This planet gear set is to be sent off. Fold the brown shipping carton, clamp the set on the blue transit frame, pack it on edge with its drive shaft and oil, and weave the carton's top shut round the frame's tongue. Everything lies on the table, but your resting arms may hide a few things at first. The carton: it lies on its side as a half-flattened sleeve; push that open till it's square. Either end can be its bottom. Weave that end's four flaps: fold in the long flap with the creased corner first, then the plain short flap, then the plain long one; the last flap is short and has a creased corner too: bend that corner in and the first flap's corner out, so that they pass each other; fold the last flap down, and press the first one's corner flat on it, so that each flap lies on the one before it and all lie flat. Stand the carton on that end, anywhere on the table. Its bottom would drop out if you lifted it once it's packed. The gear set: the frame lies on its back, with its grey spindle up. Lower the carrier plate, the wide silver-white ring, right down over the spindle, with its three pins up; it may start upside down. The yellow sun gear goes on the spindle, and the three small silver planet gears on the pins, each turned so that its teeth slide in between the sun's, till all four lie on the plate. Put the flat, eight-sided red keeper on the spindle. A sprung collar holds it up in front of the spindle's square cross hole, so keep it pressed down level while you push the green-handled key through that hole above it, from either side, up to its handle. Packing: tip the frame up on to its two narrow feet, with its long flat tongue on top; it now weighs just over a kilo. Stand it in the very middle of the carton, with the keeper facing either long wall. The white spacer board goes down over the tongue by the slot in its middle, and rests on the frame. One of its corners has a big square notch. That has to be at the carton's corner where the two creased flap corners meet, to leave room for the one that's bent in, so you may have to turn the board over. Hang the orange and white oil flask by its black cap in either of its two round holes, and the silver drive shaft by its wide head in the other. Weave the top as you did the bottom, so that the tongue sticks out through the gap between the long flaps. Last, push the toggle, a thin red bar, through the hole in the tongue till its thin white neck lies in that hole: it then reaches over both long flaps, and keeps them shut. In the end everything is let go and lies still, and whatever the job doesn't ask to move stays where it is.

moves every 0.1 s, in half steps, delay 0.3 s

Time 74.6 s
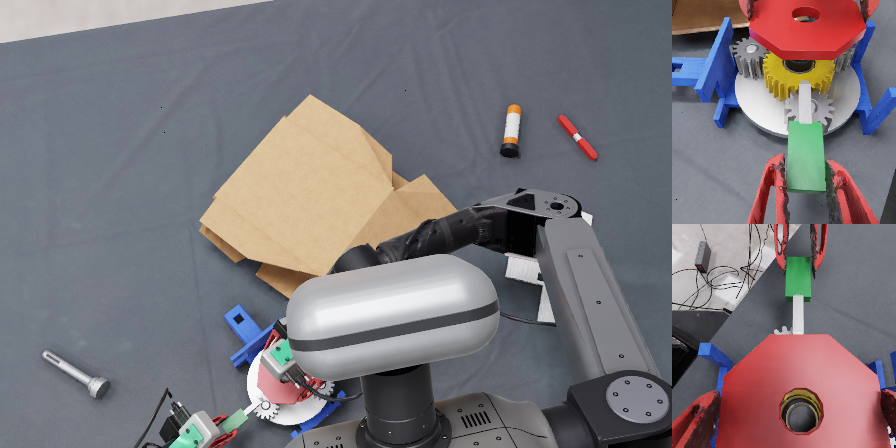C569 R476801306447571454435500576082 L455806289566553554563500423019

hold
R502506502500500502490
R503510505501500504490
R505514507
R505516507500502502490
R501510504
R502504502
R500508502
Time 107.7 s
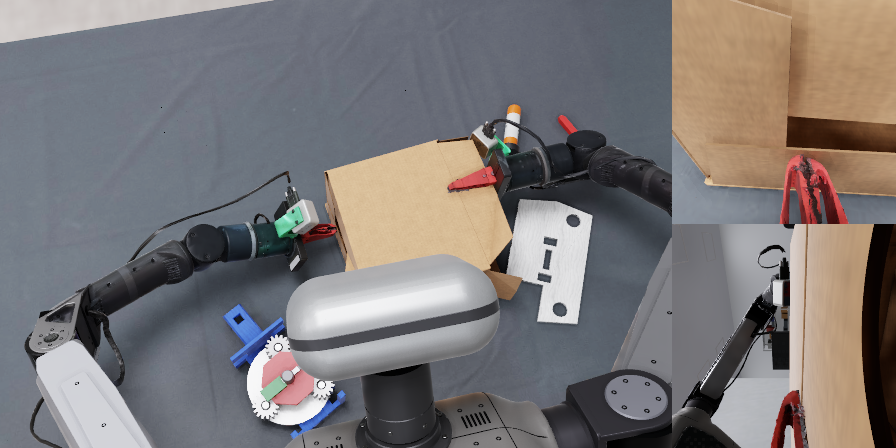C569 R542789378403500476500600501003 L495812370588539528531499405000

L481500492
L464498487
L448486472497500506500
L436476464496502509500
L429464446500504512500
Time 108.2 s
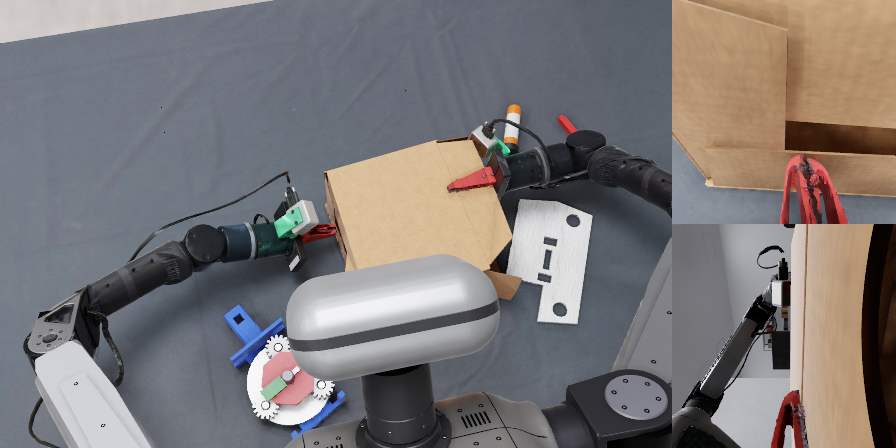C569 R542789378403500476500600501003 L495811370588538528530500405000

L425460433500504512500
L435468415499504514500
L442476406499502516500
L463488391499506516500
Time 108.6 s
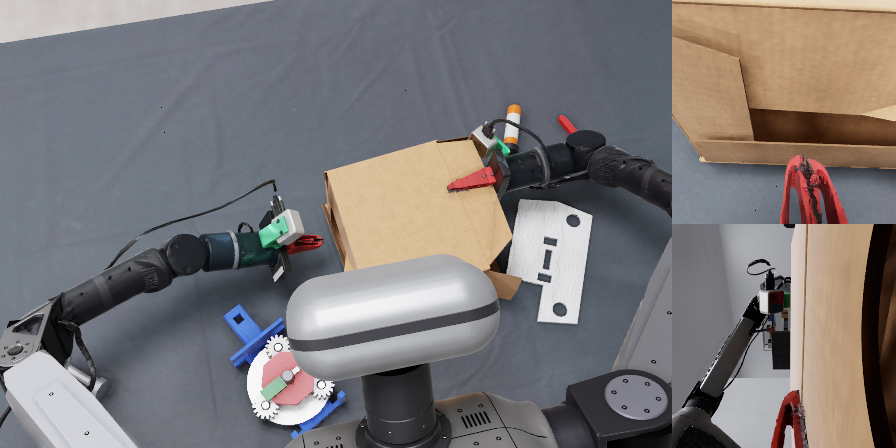C569 R542789378403500476500600501003 L487803359588542523526499404000

L476500388497506516500
L495514395495506513500
L510524402495506513500
L527534422496506511500
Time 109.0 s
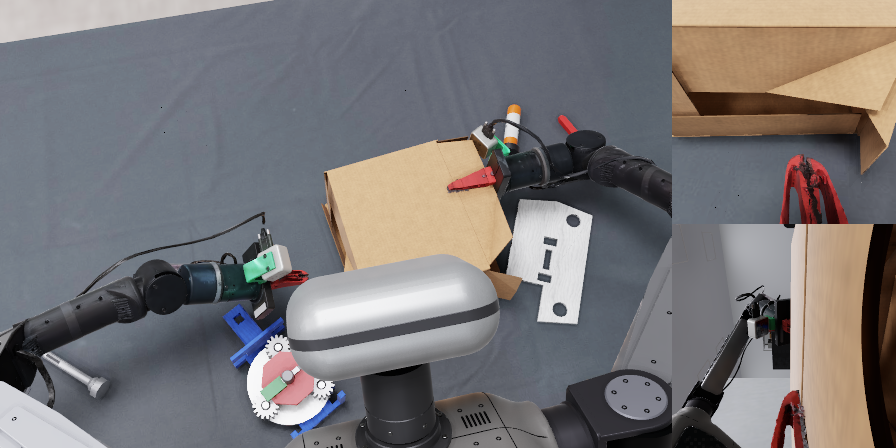C569 R542789378403500476500600501003 L483798340585550520522500403000

L541538434496506509500
L551546457496506509500
L558548472496508509500
L555544488497506507500
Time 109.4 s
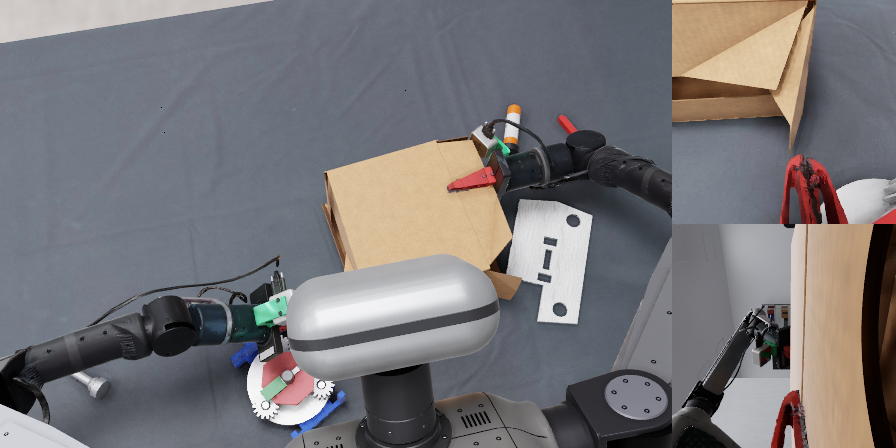C569 R542789378403500476500600501003 L487802326581557516520501402000

L547540497497506506500
L527526507
L511512518
L496506542
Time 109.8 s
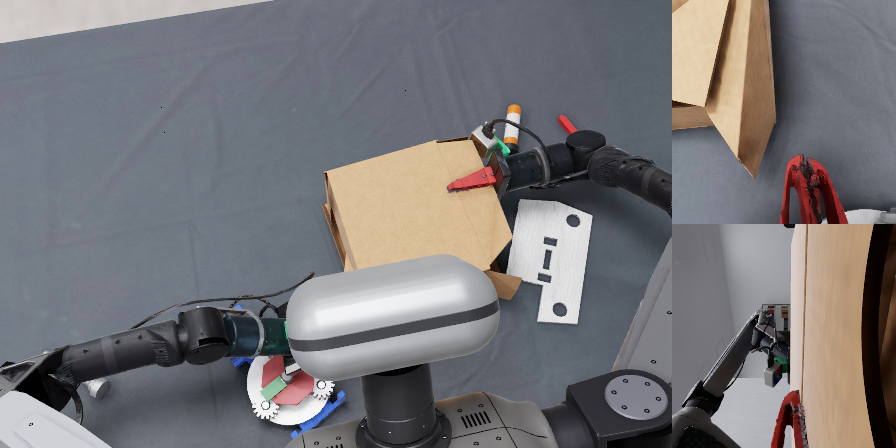C569 R542789378403500476500600501003 L497809323579561512515500401000

L488504563
L497502573
L511500573
L525500562
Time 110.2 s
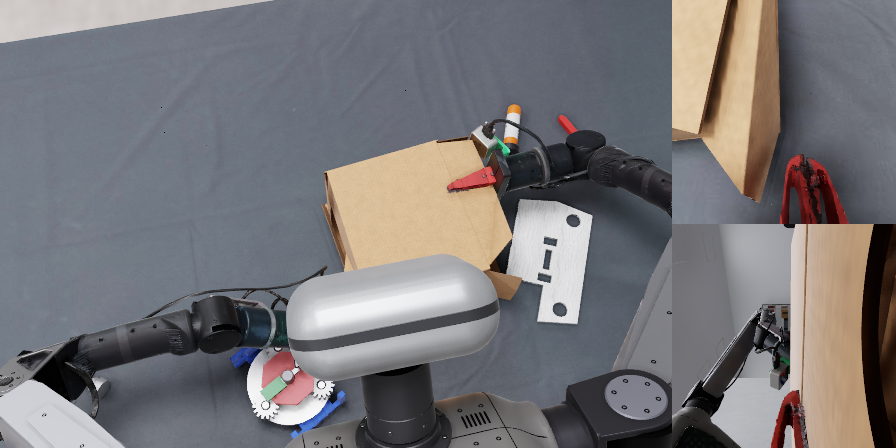C569 R542789378403500476500600501003 L498811329578561510514498401000

L533500551
L525500529
L512498512
L501500504
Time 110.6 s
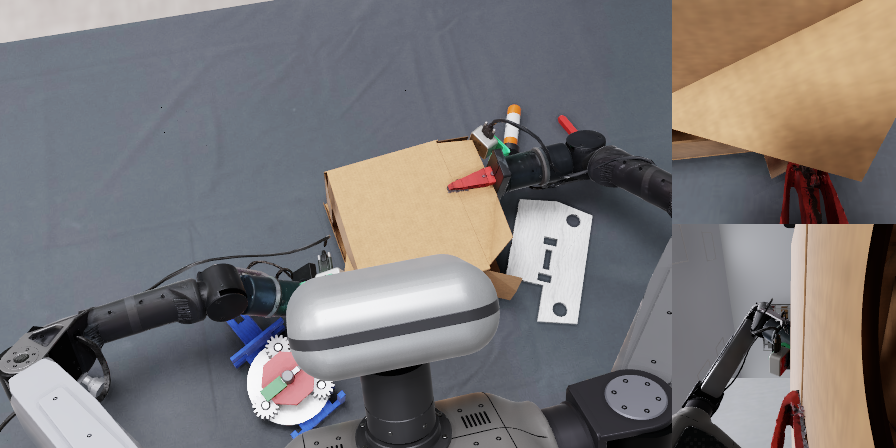C569 R542789378403500476500600501003 L502812340578562510515498401000

hold
hold
L482496497
L465492489
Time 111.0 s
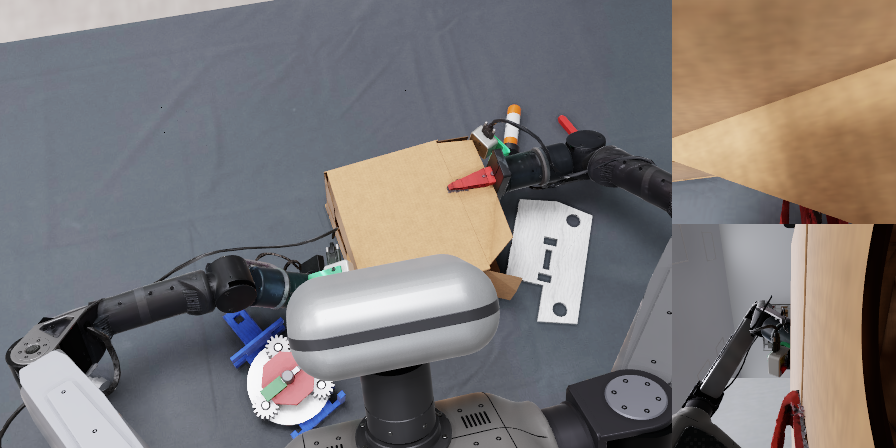C569 R542789378403500476500600501003 L503812341578562510514499401000

L443472479501496496500
L424460472501492496500
L406446468501490494500
L400438467501488492500
L418454481501486494500
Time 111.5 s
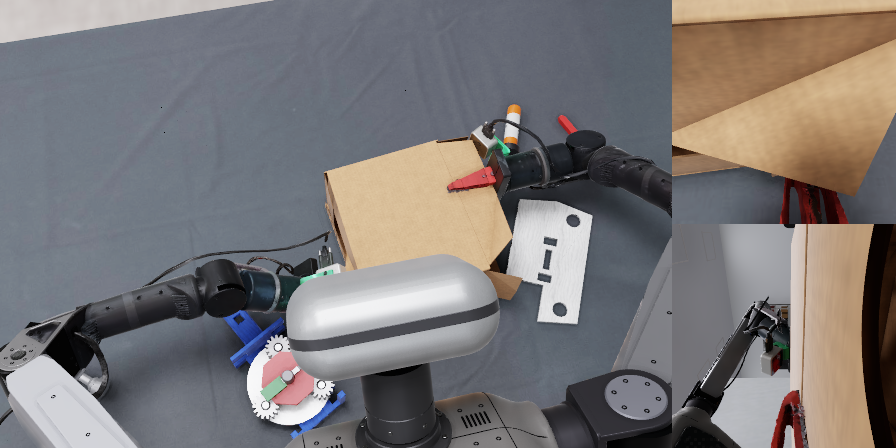C569 R542789378403500476500600501003 L500807338580559510513500401000

L443472491501486494500
L484484501501490492500
L511492504499492492500
L543498518500492490500
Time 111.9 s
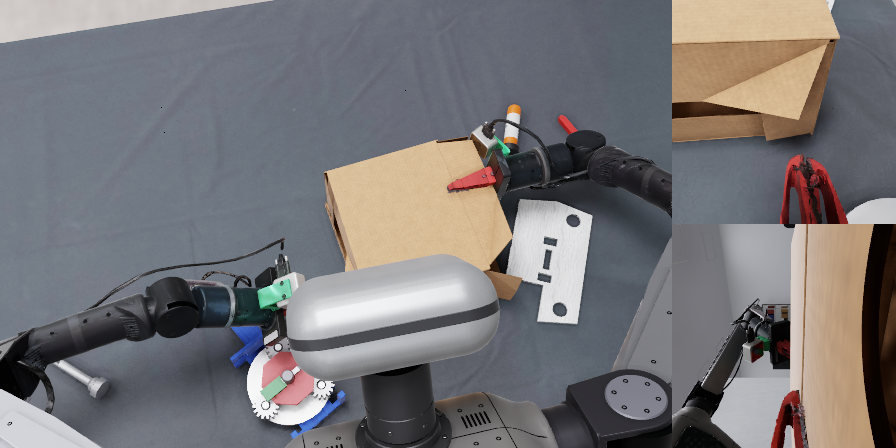C569 R542789378403500476500600501003 L486795333584552517520500402000

L566502527500494490500
L559510519501498492500
L543516508
L526536501
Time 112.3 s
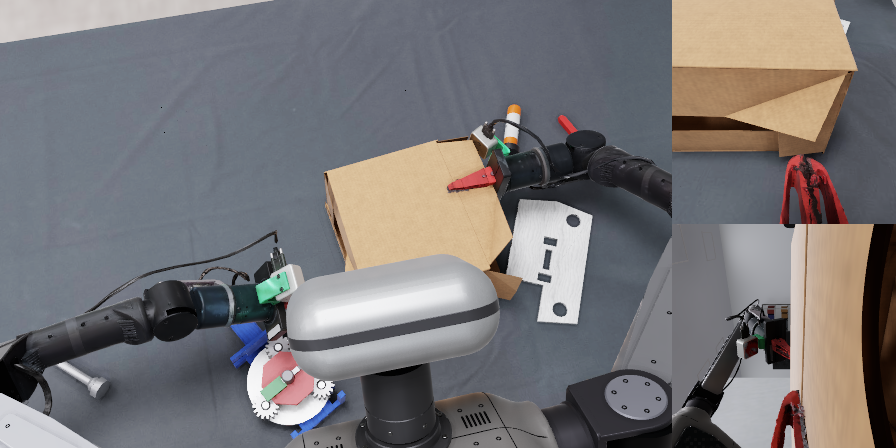C569 R542789378403500476500600501003 L492792337586546523527499404000

L520552500
L527554495
L536548492
L533534496
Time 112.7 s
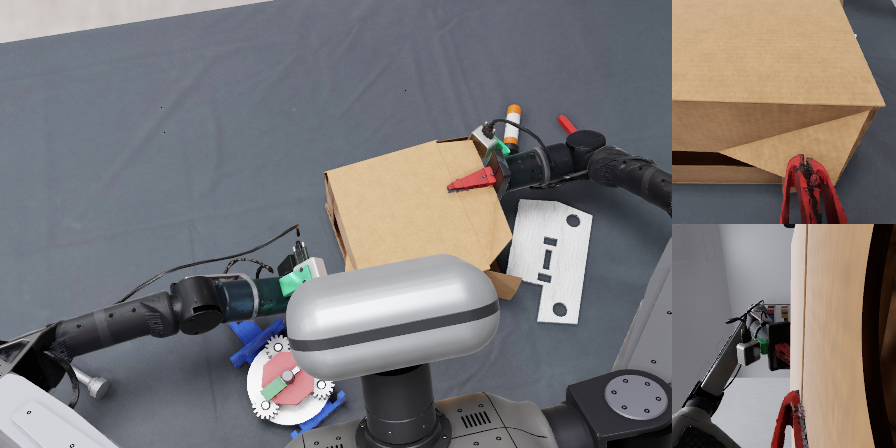C569 R542789378403500476500600501003 L499796340587544524526501404000

L527524499
L522516502
L522512504
L516508501
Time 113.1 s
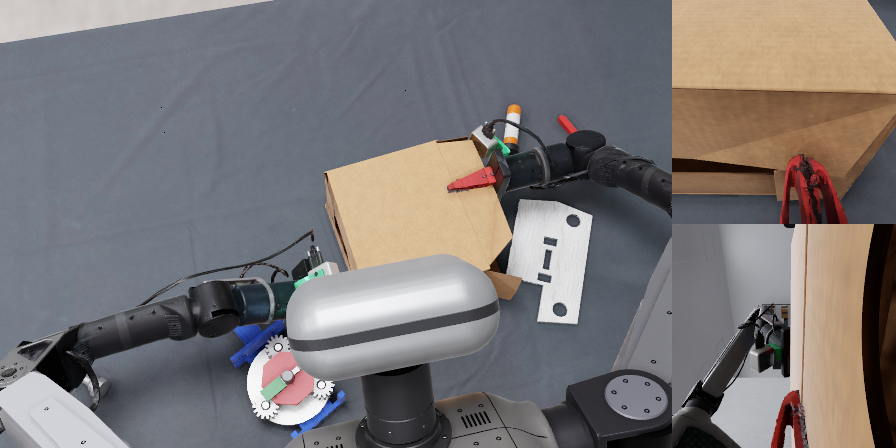C569 R542789378403500476500600501003 L504802340587544524526500404000

L513502498
L488500488
R496500499 L466498477
R496500499 L446502476
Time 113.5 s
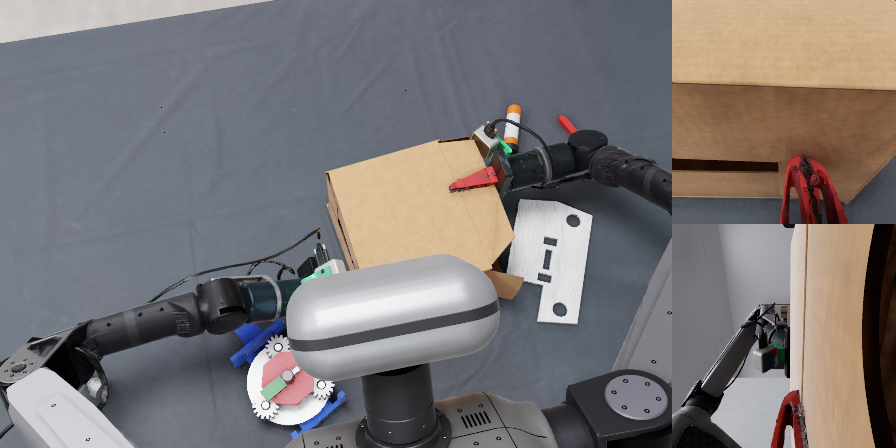C569 R543789378403501476501600501003 L505803342586545524527500404000

L431512479
L447516488495494503500
L469512494495494503500
L487510495
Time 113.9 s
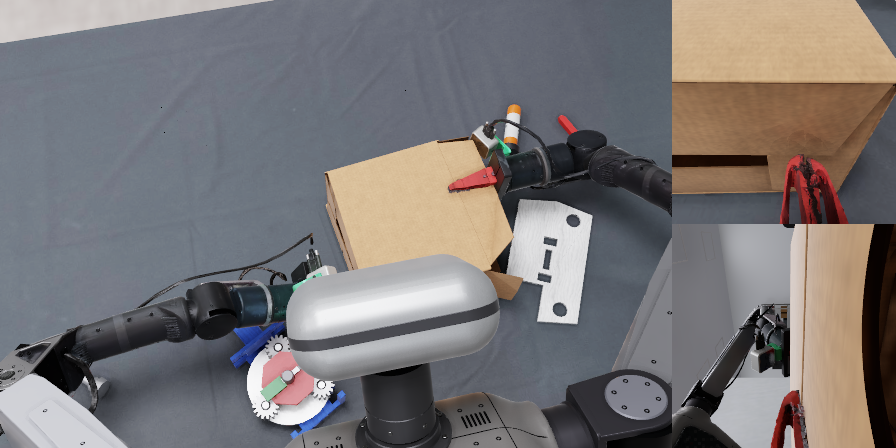C569 R543789378403501476501600501003 L500802338588543522524501403000

L493508495
L493508495
L493508495
L494506497
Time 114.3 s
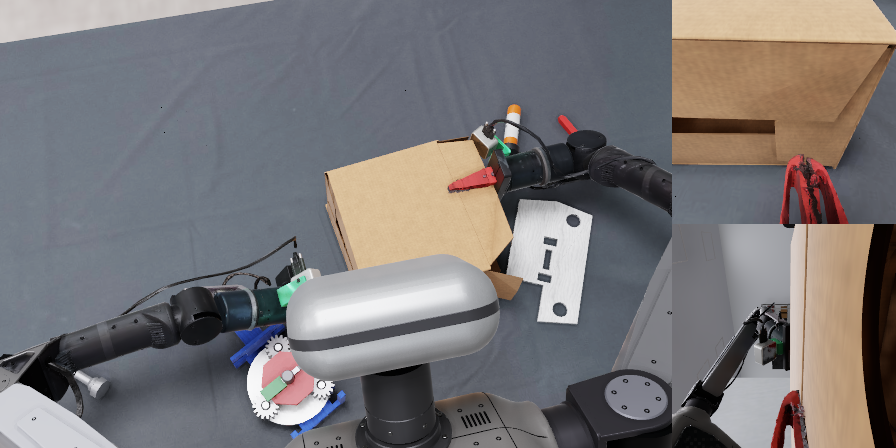C569 R543789378403501476501600501003 L497802338587543524526500404000

L496506499
hold
hold
hold
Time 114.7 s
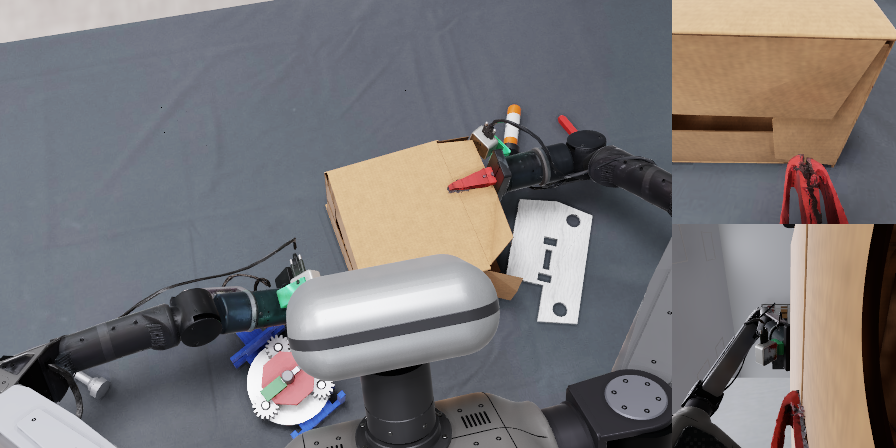C569 R542789378403501476500600501003 L496803337587544524527500404000

hold
L472490497
L447478492
L412472490500500502500
L394466490
R493484505500494498498 L409476497501502506540
R486468508501488494498 L432488504501506508540
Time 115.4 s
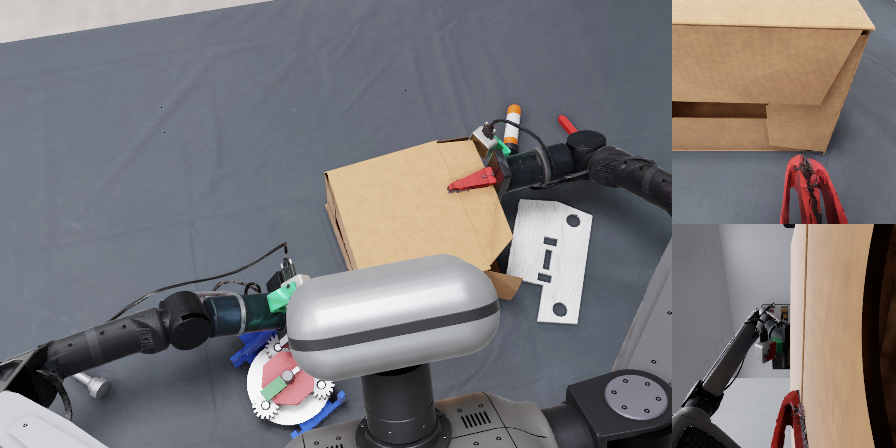C569 R542789378403501476500600501003 L491801334588543521524499403000

R465444514499476482498 L460492505502524509540
R450428517501468474498 L472494507504538511531
R435416512504464466497 L465494512507556516518
R426414505505464462497 L459496511509572520507
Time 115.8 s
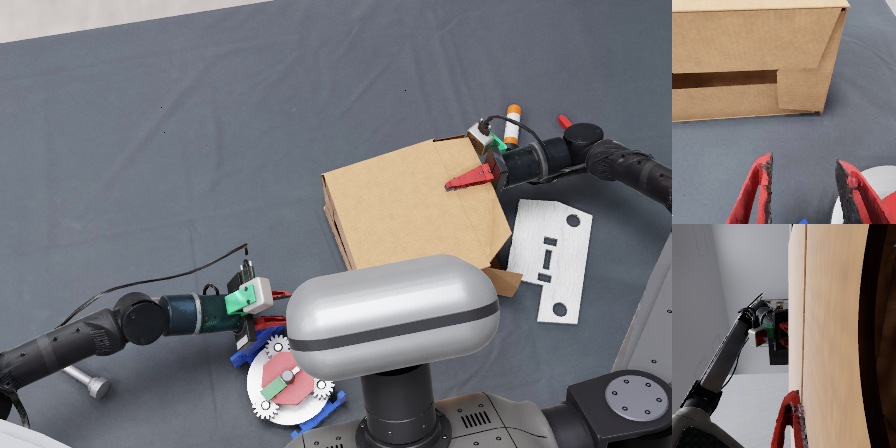C569 R541787379404506471506600499003 L477798332587546516518500402038

R423414498510466457497 L456502518510574520500
R422416492513466454497 L462508519511574518500
R424424482517470452497 L471520515509570518500
R425432478519476451497 L477530514509566518500
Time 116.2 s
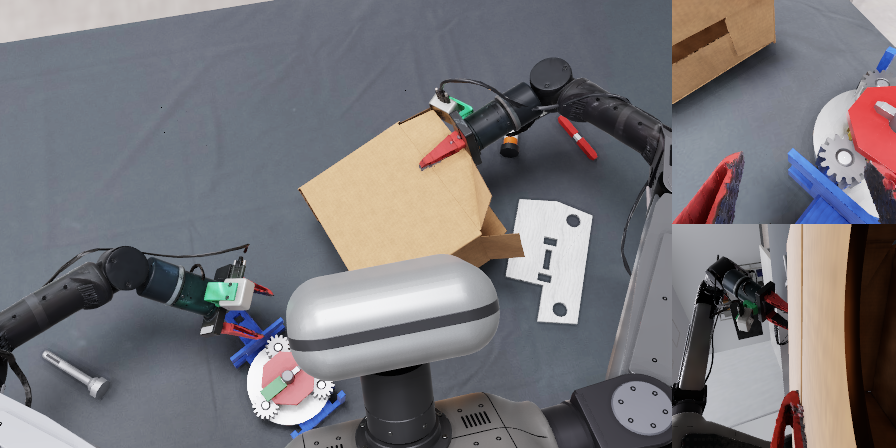C569 R528775382417532454534594504003 L466801330580557481475503403062

R432446473521480451497 L488536508506556513500
R436456474523484451497 L497538504504548511500
R438470470525490454498 L506522501501528504500
R440480471527492454498 L514506503500510500500
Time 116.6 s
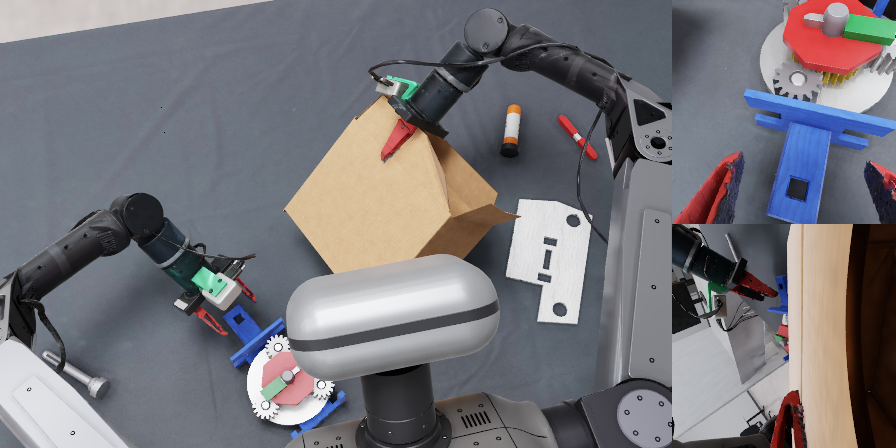C569 R512764379446566448567571521003 L455807331552569450431500428062

R447492470526498456498 L510500500
R449500470528502458498
R453516469532508461498
R456526472533512463498
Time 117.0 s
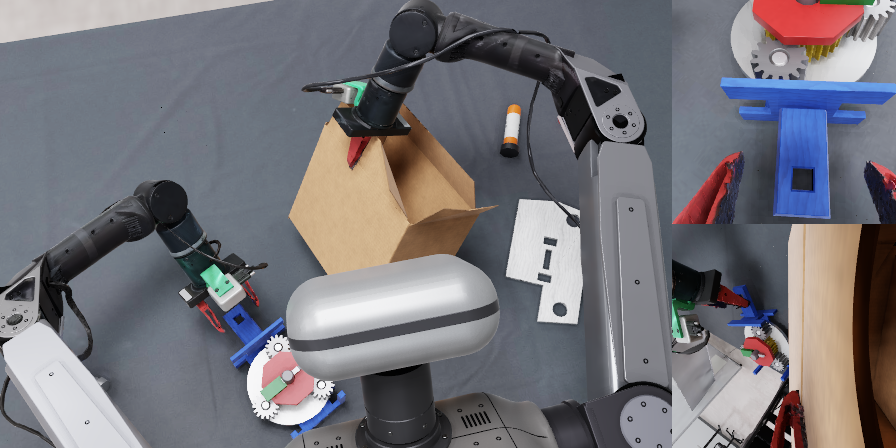C569 R500763375472588462586540531003 L456810332544571445423499437062

R464532473536516470498
R470538476537520474498
R481536482532520484498
R488530490525518488498
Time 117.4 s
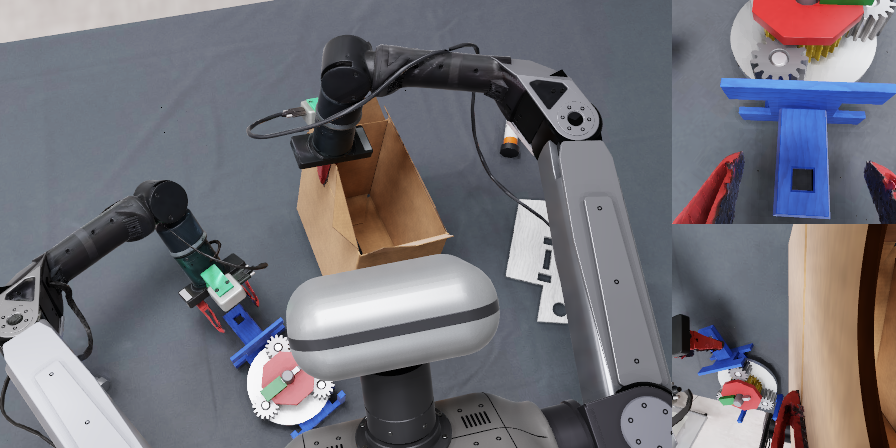C569 R491770371492599487596511525003 L456810332544571445422499437062

R498518498516514493498
R507510505509510496498
R513502506503506494498
R513500506
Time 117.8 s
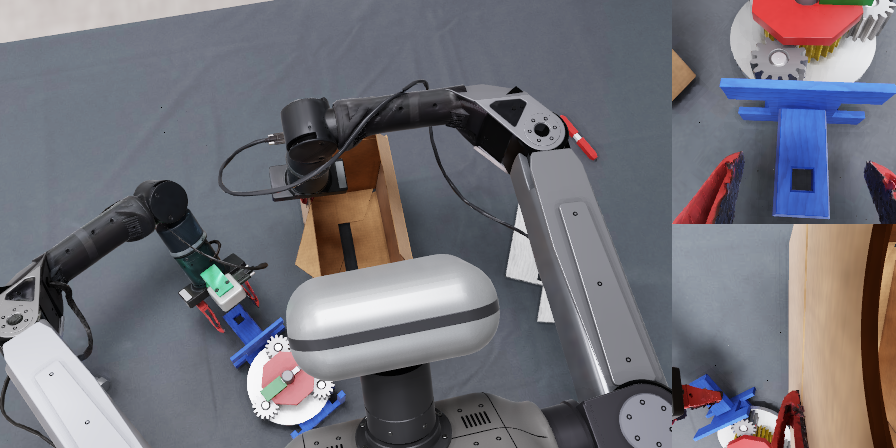C569 R485778367498600505599501513003 L456810332544571445422499437062

R513500505
R515500505
R515500505
R515500505
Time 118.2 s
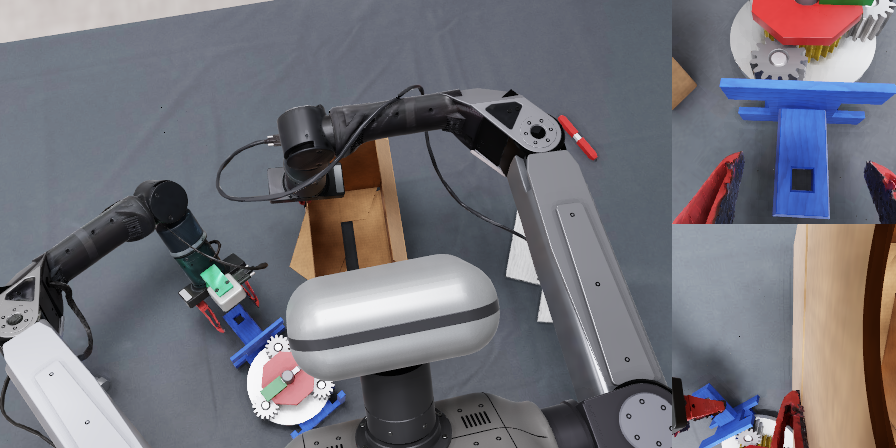C569 R485778368498600506599501511003 L456810332544571445422499437062

R511500504
R507498503
R504498503
R504498503
hold
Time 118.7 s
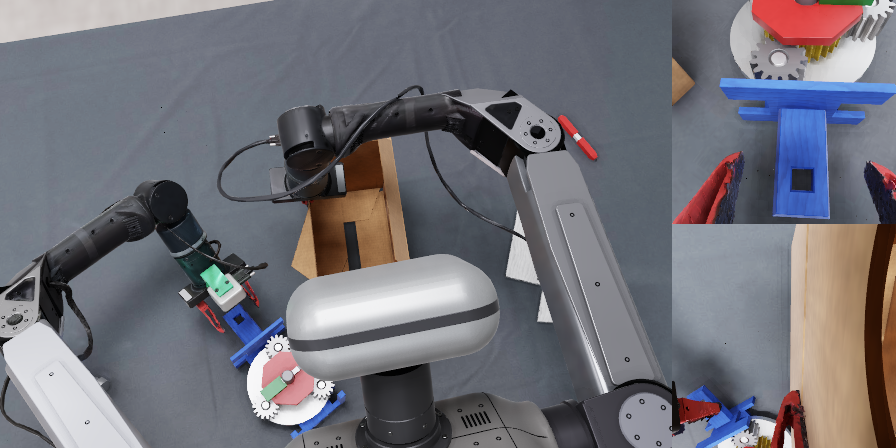C569 R486779368500600507599499511003 L456810332544571445422499437062

hold
R502498502500500500524
R502498502500500500524
R498498500500500502516
R494498499
R496498499
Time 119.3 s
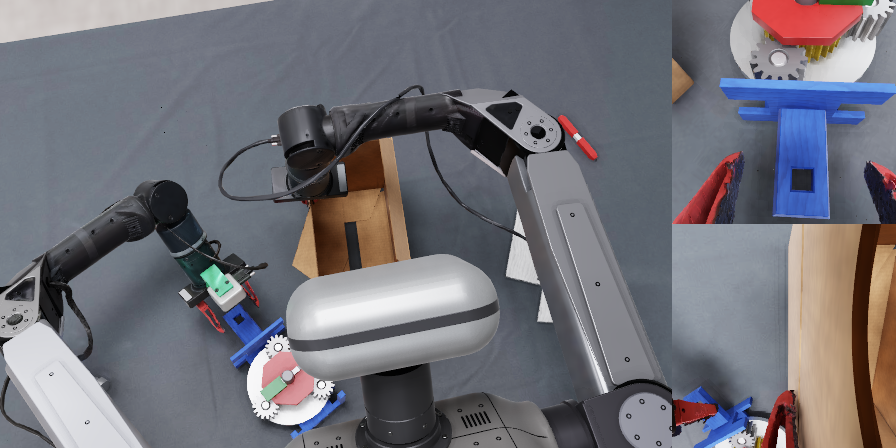C569 R487779368501600507599498510016 L456810332544571445422499437062

R496498499
R496498497
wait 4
R500468500 L502520500
R502438498 L502540500500498500500
R500410502 L504544499
R500402498 L507540497
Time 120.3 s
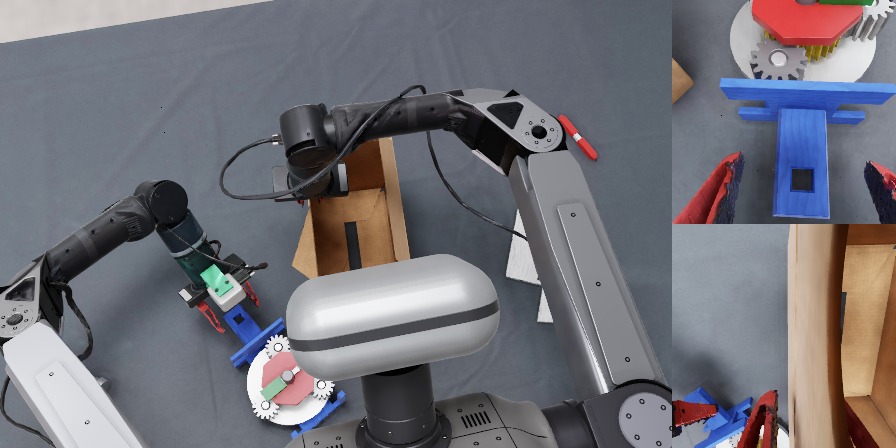C569 R487777368501600505599499510025 L456811332544571445422500437062

R502420500 L506532499
R503440505 L506528499
R520466500502492500534 L504518501500500498460
R535478500502486500534 L504508501500498500460
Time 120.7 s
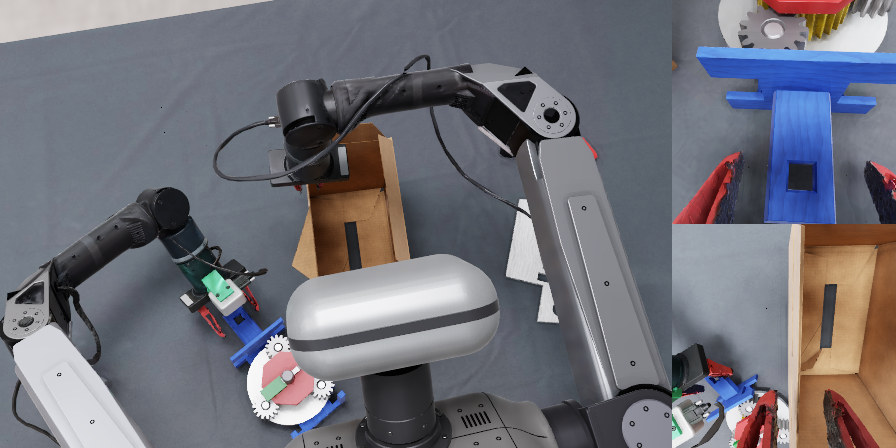C569 R487759368500600506599500511025 L455818332544571445423499437062

R571482499502476502521 L504502503500498500460
R598480498504468503505 L502502500500500500466
R630484500506462503500 L502502500500500500466
R644490500506460503500 L502502500502498500466
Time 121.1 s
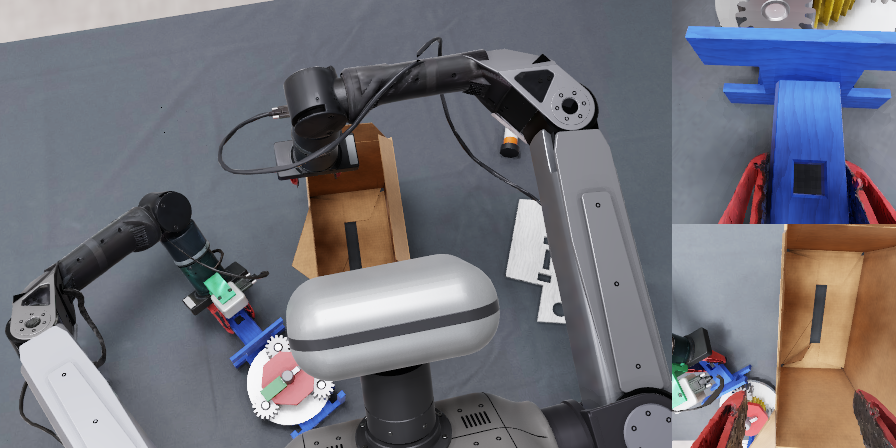C569 R493755366499600507597500522058 L456820332545570445423500437036

R653504500503462505500
R651514500503464505500
R649528497504468503500
R648538493502468502500
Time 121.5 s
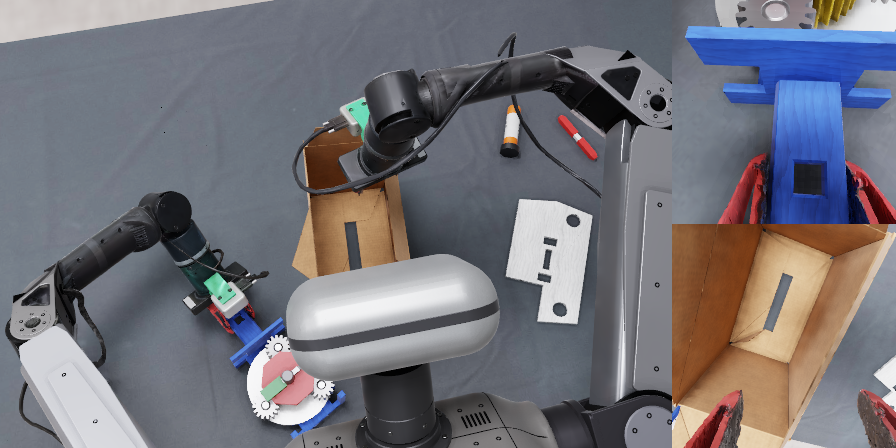C569 R515753365495600509587500549059 L456820332545571445423500437036

R644554490501468504500
R642562494501470504500
R634576490502472502500
R626584491502474502500
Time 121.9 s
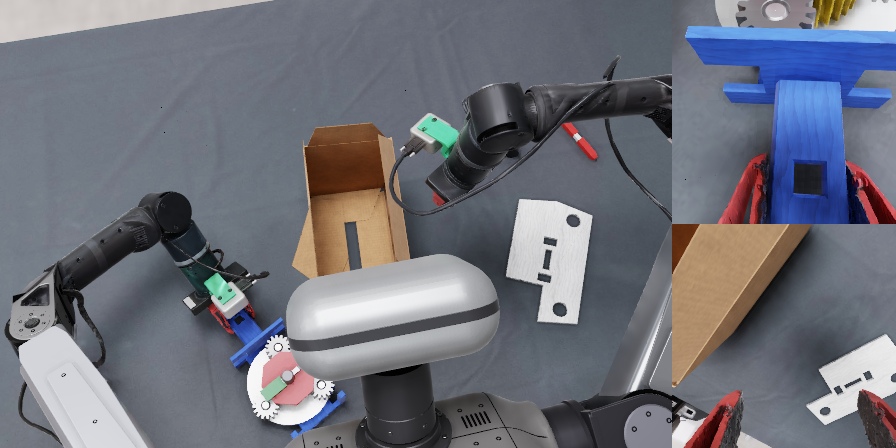C569 R543758363490599509569500573059 L456820332545571445423500436036

R618598487500474502500
R614606491500476500500
R602612488500478500500
R591614491500480500500
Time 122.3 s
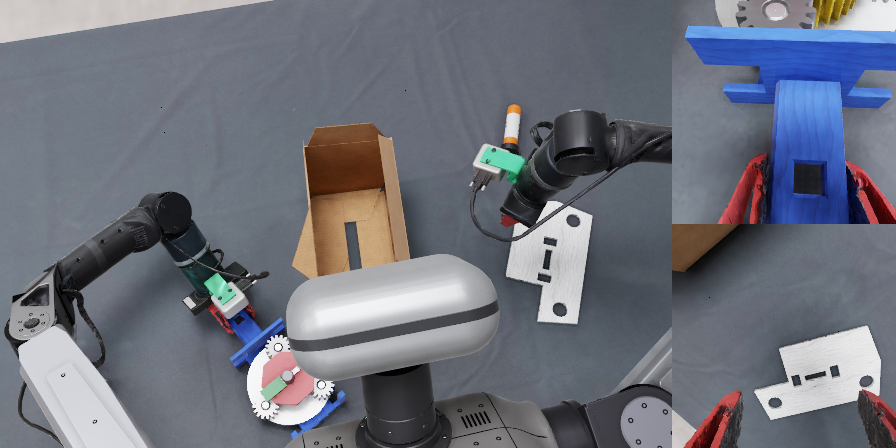C569 R569775362485599508544500590059 L456820332545571445423500436036

R571596491500484500500
R552574491498490498500
R527538495
R511514496
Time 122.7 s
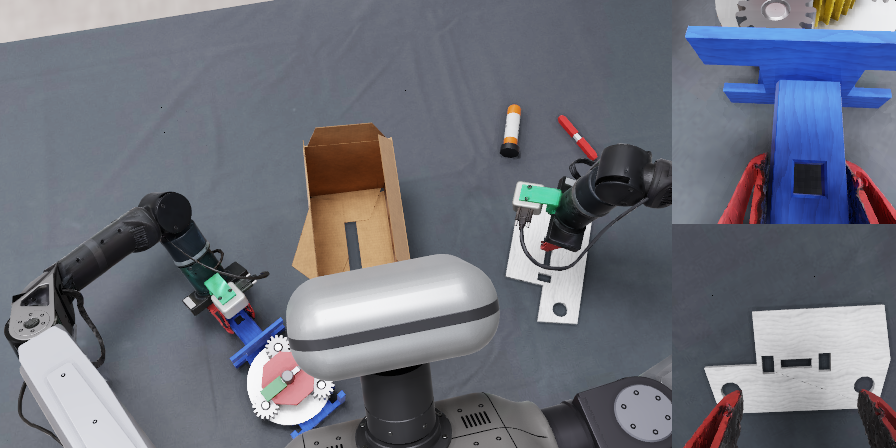C569 R586797360483598506527499596059 L456820332545571445423500436036

hold
hold
L495480505502500502490
L492458511505502505490
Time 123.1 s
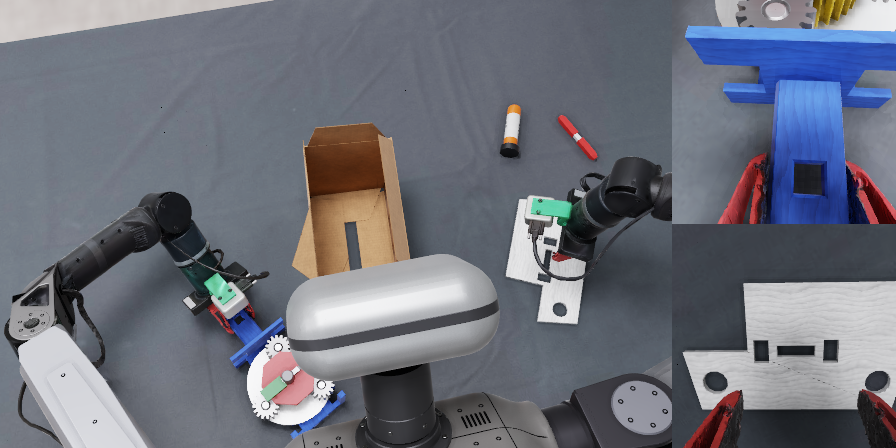C569 R589801360484599505526500597059 L456820332545571445423500436036

L484430521511502508490
L480404531514502511490
L475386534516502511490
L468382539520502514490
L469382535523500517490
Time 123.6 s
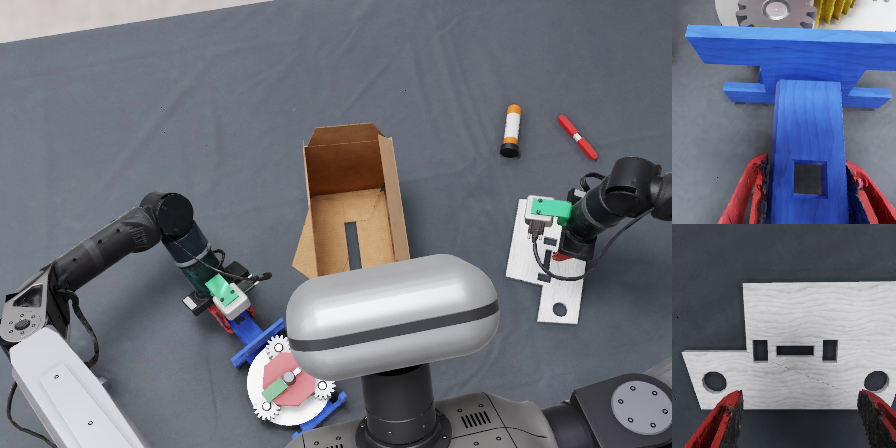C569 R589801360484599505526499597059 L456814332541575449423499436036

L474380528525502517490
L483382517525502517490
L486384512527502519490
L491400506523504517490
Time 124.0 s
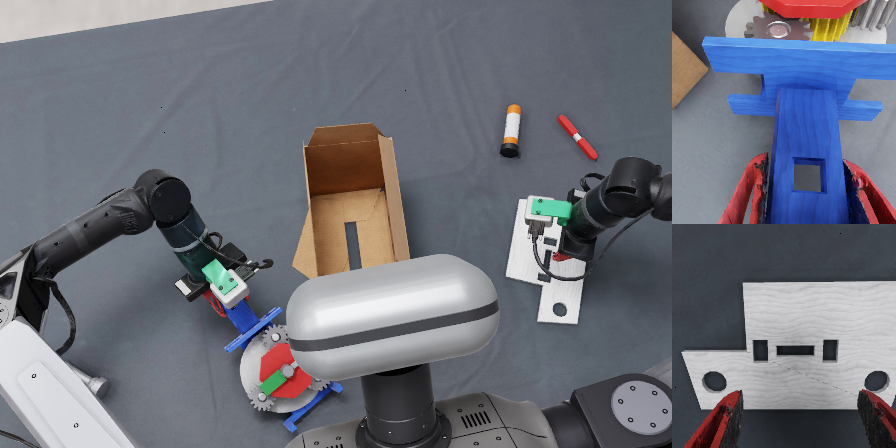C569 R589801360484599505526499597059 L455798334534584458424498435036

L493416505522504514490
L503432494518504513490
L511440484518504513490
L525444466518504513490
